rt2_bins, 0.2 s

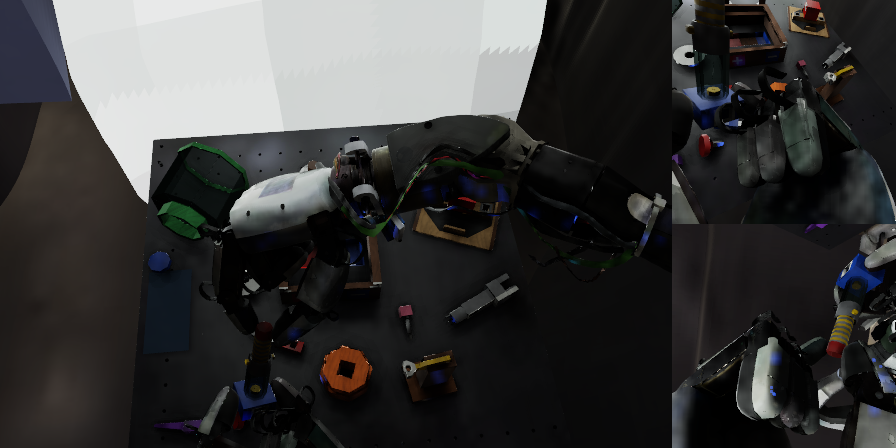R 345 87 196, -87 46 -20, -48 -88 5, 14, tips 41 89 63, 42 49 70, 23 74 2, 36 73 -13, 47 71 -29. L 309 108 118, 89 30 -34, 19 -93 -32, 32, tips 35 -100 77, 32 -40 80, 25 -73 17, 41 -70 5, 56 -67 -8. Camera 160 47 690, 50 -6 -86, -13 -99 0

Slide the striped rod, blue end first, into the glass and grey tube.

0 127 129 125 128 128 128 255 128 128 128 128 128 128 128 128 128 128 128 128 128 128 128 128 128 128 128 128 128 255 128 128 128 128 128 128 128 128 128 128 128 128 128 128 128
